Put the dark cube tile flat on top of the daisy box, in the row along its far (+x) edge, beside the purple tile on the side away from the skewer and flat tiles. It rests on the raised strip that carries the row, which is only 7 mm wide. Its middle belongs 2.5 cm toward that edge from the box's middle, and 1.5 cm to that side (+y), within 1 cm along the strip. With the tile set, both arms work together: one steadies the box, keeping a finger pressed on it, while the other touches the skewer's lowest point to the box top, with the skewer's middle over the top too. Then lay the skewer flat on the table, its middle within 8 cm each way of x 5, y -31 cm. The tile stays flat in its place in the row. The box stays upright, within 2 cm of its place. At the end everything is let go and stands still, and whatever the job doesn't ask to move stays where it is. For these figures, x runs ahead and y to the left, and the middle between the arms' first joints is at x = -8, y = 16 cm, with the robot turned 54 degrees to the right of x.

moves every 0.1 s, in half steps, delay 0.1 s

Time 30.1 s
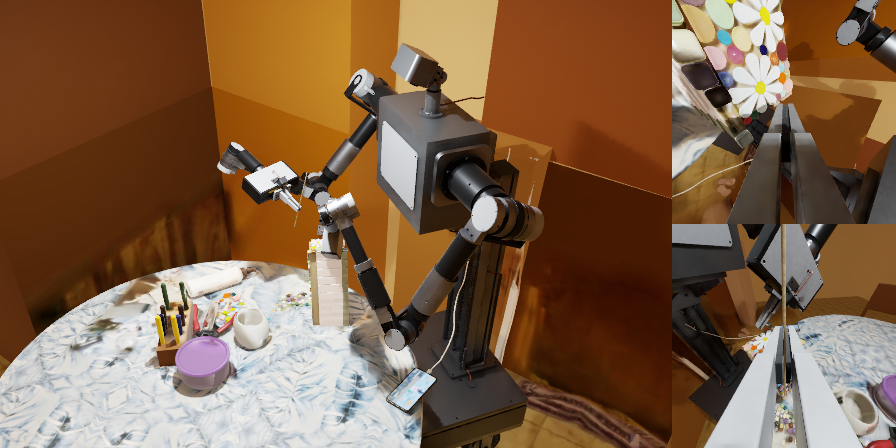C534 R470758645566533432428500430001e485790720 L505775634515571568514430570000e539785542

R425552536532510522500 L489468454e480472450
R439562533539522521500 L483482430
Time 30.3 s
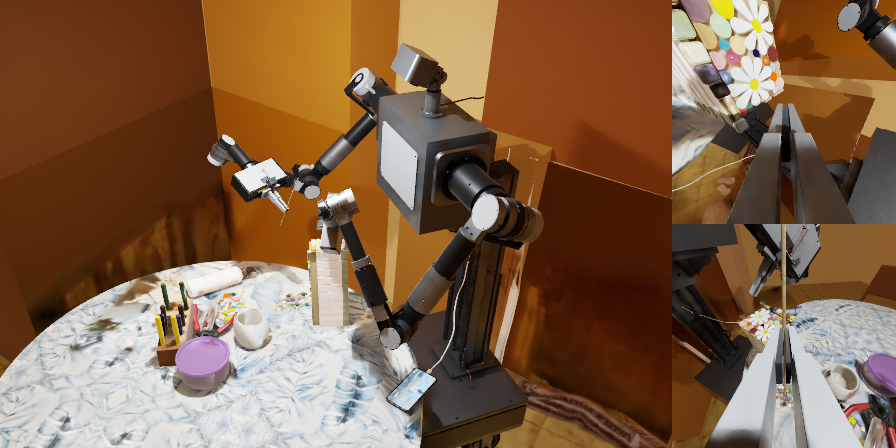C534 R461763649561545435427501432001e478787725 L504770631515571569514429569000e537782539

R456578528541526521500 L481486423
R466592528541528521500 L481488423e507492462
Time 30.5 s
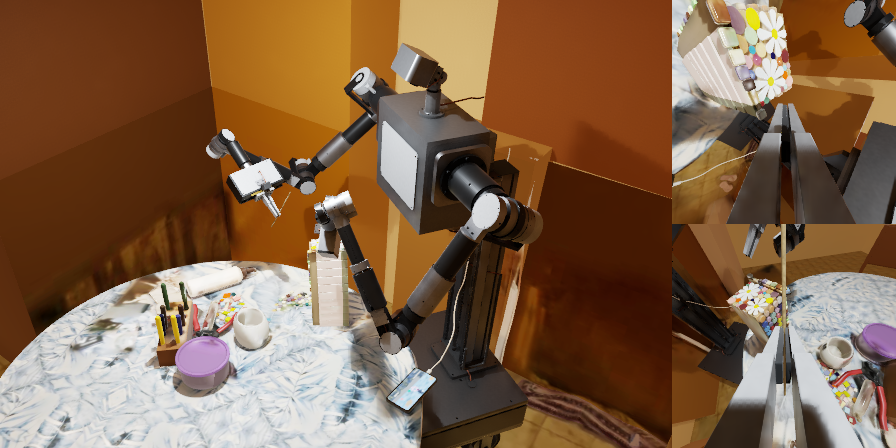C534 R455770652552559438421505439001e475786730 L503768623515571569514430570000e536779533

R473598528542528520500 L482492434500500500514e508498479
R475600527542528520500 L482490449502500501514
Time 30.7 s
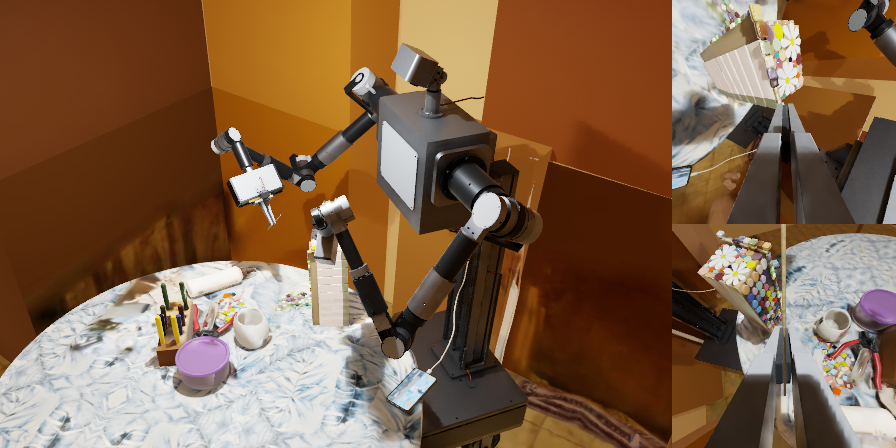C534 R451780655540572443414507449001e475787735 L501767615515571569515430570004e537778528

R475600527542526520500 L482494451500498500523
R477600528542526520500 L482496455500498500518
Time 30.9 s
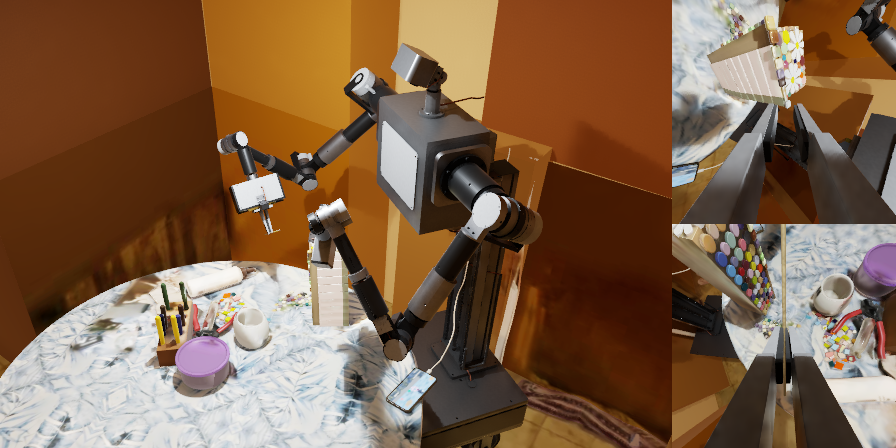C534 R447793659525585454408507462001e477788740 L499766609515571569515429569027e538778525

R478598526542528520500 L482496457500500500522
R480598527542528520500 L482496455500500500518
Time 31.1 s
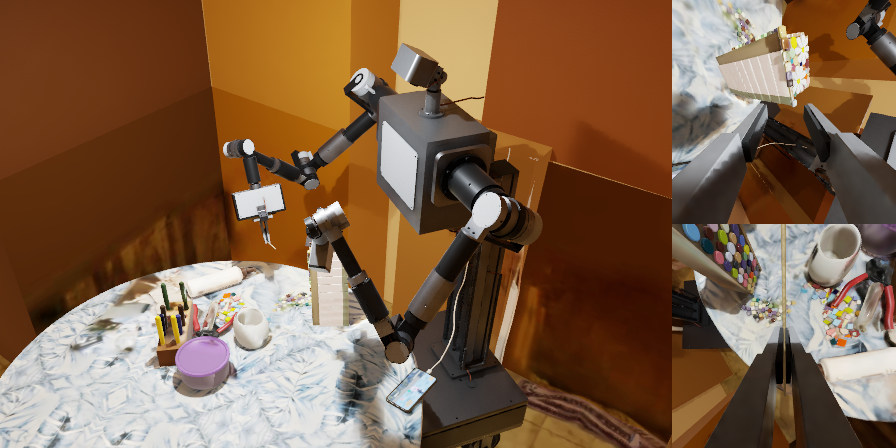C534 R445801661517591463405506471001e478789741 L497766606515571569515429569038e538777523

R484600520538520518500 L482496455500500500522
R488602515533514514500 L483496458500500500518
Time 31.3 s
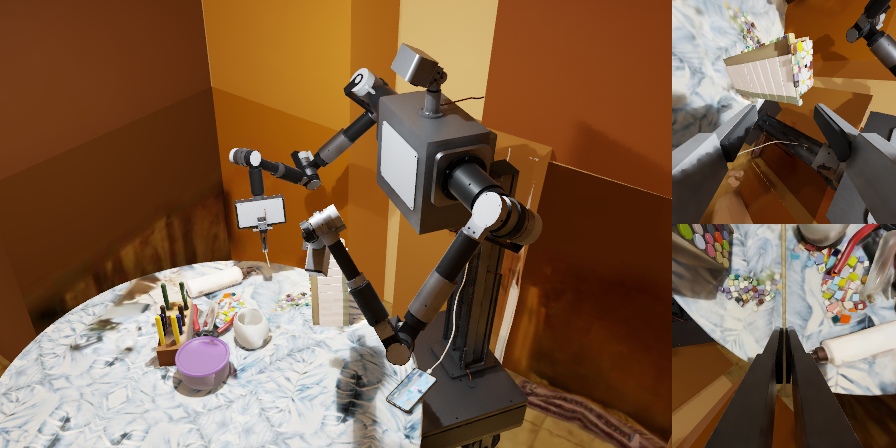C534 R442814664504598479401501483001e479790742 L495765600515571569515429569062e538775520

R494604511527508508500 L485496465500500500515
R501604504523500502500 L488496470498500499511
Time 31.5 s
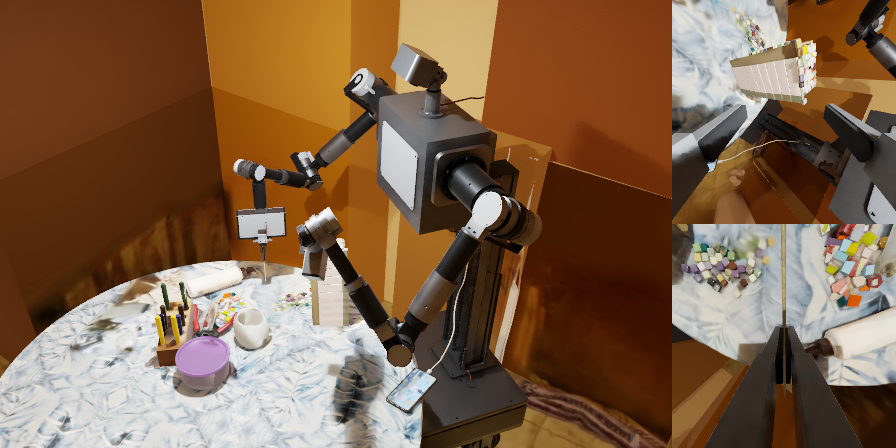C534 R441823665501599487401499486001e480791742 L494765597515571569515429569070e538775519

R503596503519498501500 L492498480498498499507
R504586501516500502500 L494498487500498500505
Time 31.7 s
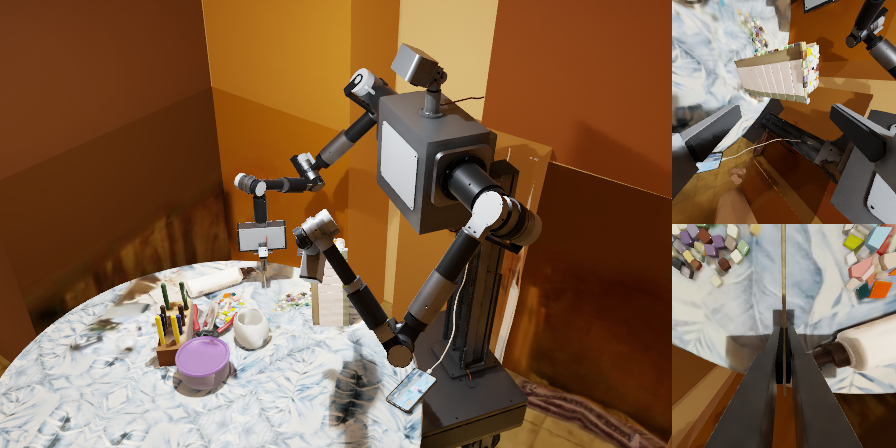C534 R441836666500600497401499486001e482792741 L493765594515571568514430570080e538774517

R504556501510500502500 L498500493
R504532499
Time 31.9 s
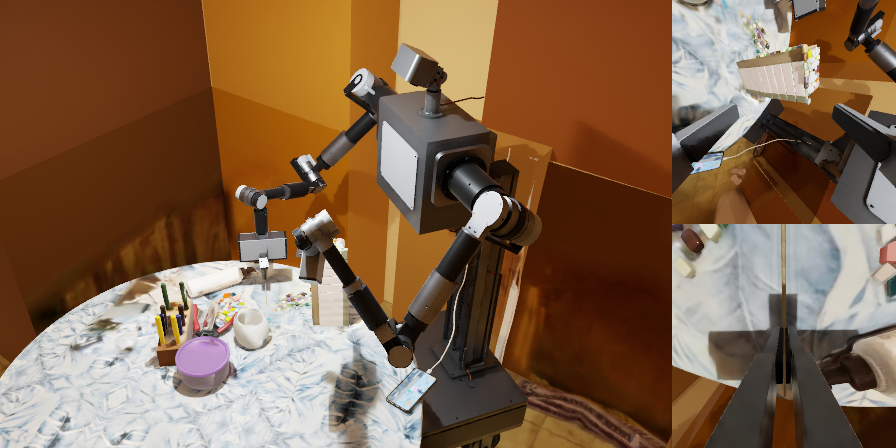C534 R441843666500600501401500486001e483793740 L492765593515571569514430570081e538773517

R500520500
R500518500
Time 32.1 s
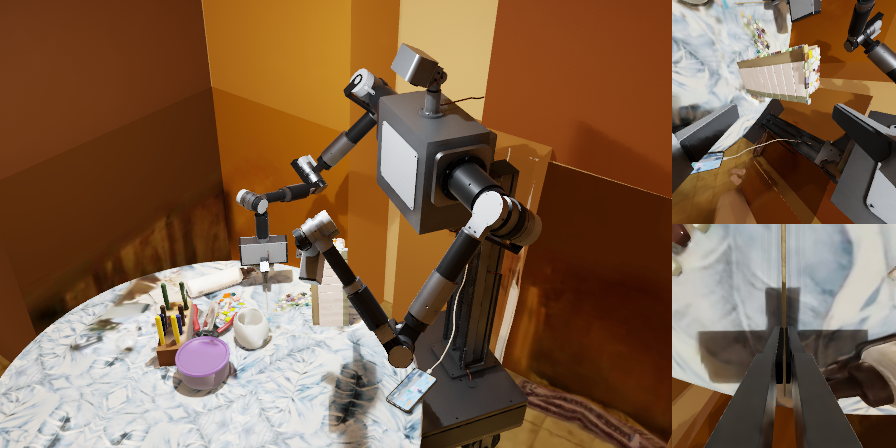C534 R441844666499600501401499486001e484793740 L492765593515571569514430570081e538773517

R502512501
R502508501
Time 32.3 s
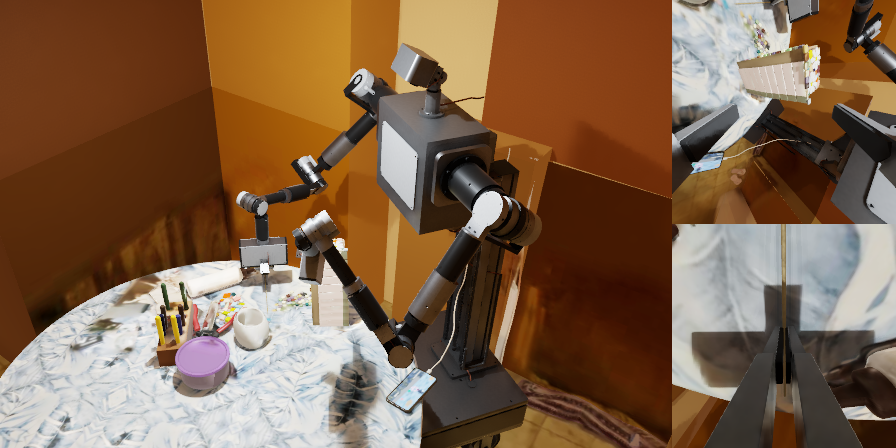C534 R441846666499600501401499486001e484793740 L492765593515571569514430570081e538773517

hold
Le501494492
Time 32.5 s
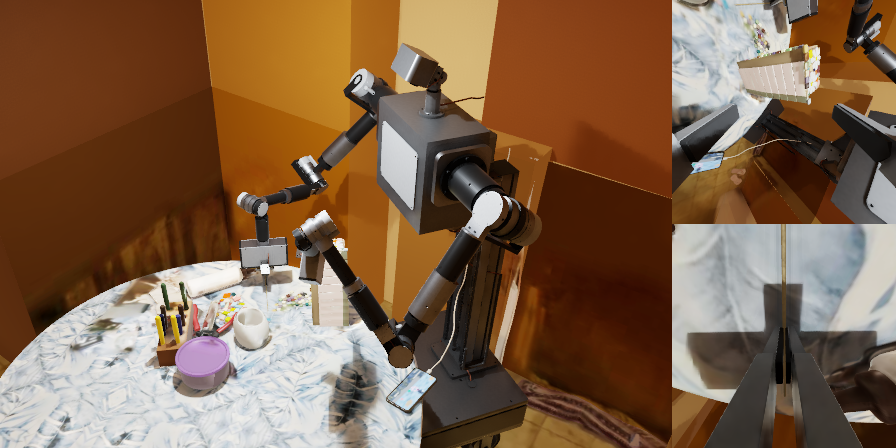C534 R441846666499600501401499486001e484793741 L492765593515571569514430570081e538773516

Le502494490
hold
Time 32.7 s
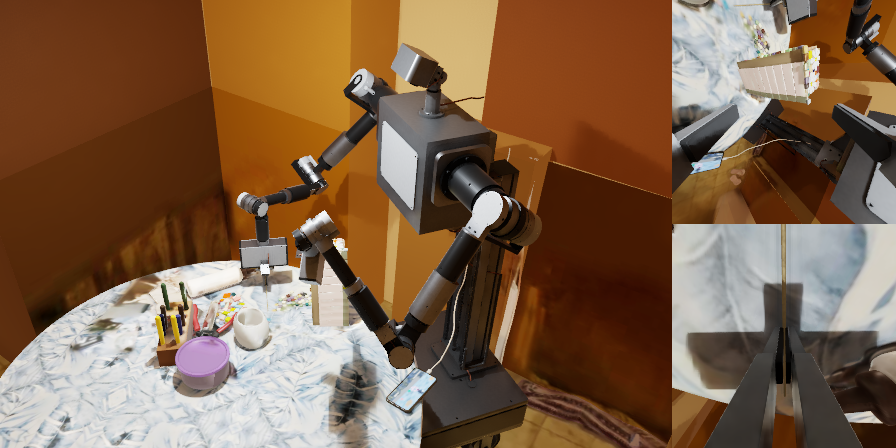C534 R441846666499600501401499486001e484793741 L492764593514571569514430570081e538773516

hold
hold
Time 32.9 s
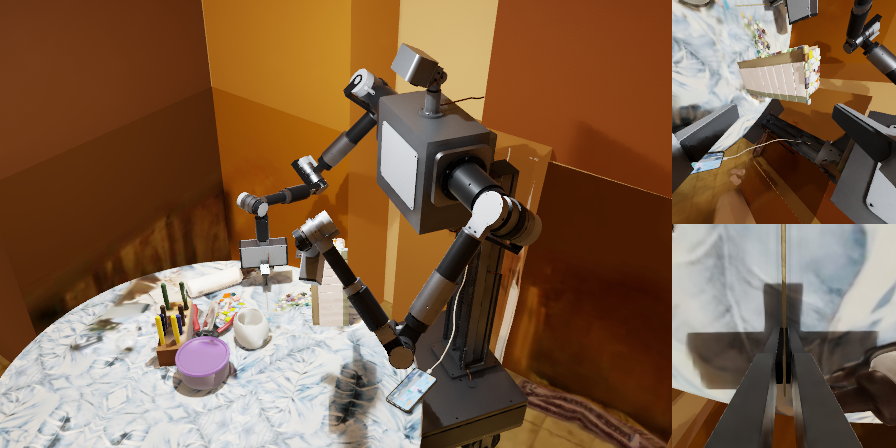C534 R441846666499600501401499486001e484793741 L492764593514571569514430570081e539773515

R500500500500500500518
R500500500500500500518
R500500500500500500506
